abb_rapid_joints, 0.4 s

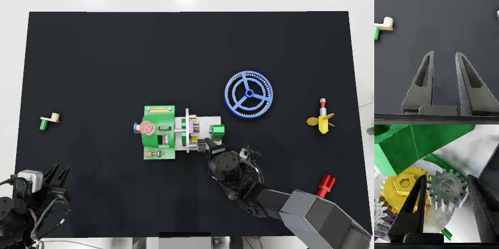R joints 47 99 -50 -28 -25 106, 365 -57 72, 65 35 -68, -72 -2 -69, 42. L joints 24 50 -34 -4 -32 10, 297 340 191, 78 -12 -61, -15 -99 0, 21. Camera 325 3 853, 14 0 -99, 0 -100 0
T_ROB_R: MoveAbsJ [47.3,98.9,-50.1,-27.8,-24.9,105.6], vmax, fine, tool0;
T_ROB_R: g_MoveTo 41.7;
T_ROB_L: MoveAbsJ [24.1,50.4,-33.7,-3.5,-31.6,9.9], vmax, fine, tool0;
T_ROB_L: g_MoveTo 21.4;

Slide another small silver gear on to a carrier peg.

T_ROB_R: MoveAbsJ [47.9,99.9,-47.3,-34.4,-25.8,103.6], vmax, fine, tool0;
T_ROB_R: g_MoveTo 0.0;
